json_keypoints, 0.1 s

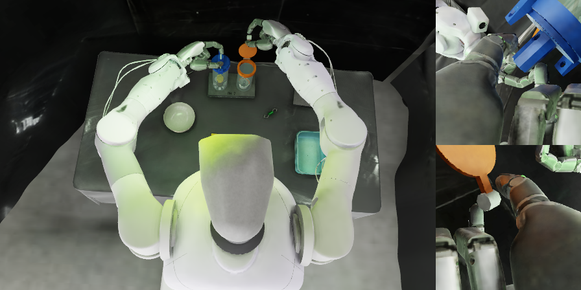R 695 -48 246, 18 68 -71, -98 19 -7, 30, tips -48 -75 199, -45 -113 199, -25 -78 96, -5 -81 91, 14 -87 81. L 622 52 216, 1 -90 -43, 100 1 0, 33, tips -47 74 196, -47 115 197, -26 76 99, -5 79 94, 13 84 83. Camera -35 50 1285, 29 0 -96, 4 -100 1
{"right": {"points": [672.7, -129.0, 331.5, 719.1, -52.6, 247.7, 670.1, -43.3, 244.0], "thumb": [-47.6, -74.7, 198.8], "index": [-45.2, -113.1, 198.5], "middle": [-24.8, -77.8, 96.4], "ring": [-4.7, -80.5, 90.6], "little": [13.6, -87.0, 81.5]}, "left": {"points": [621.5, 160.1, 267.5, 648.8, 51.9, 216.1, 595.6, 51.5, 216.1], "thumb": [-47.3, 74.0, 196.5], "index": [-46.6, 115.2, 196.5], "middle": [-26.3, 76.4, 98.7], "ring": [-5.2, 79.0, 93.8], "little": [13.3, 84.5, 83.3]}}

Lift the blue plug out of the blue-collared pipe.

{"right": {"points": [672.7, -129.1, 331.5, 720.4, -52.9, 247.8, 668.8, -43.1, 243.9], "thumb": [-47.4, -75.0, 198.7], "index": [-45.1, -112.7, 198.4]}, "left": {"points": [621.5, 159.6, 266.1, 640.2, 51.3, 214.7, 604.3, 51.1, 214.7], "thumb": [-43.8, 80.8, 193.9], "index": [-44.1, 108.3, 194.2]}}
